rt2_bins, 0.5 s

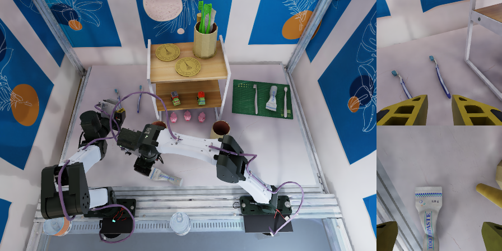R 159 150 125, 11 16 -98, 92 -39 3, 77. L 375 289 167, 91 -29 -30, -32 -94 -8, 20. Camera -164 -7 960, 50 0 -87, -2 -100 -1

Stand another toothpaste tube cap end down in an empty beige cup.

0 125 133 114 123 134 130 46 128 128 128 128 128 128 197
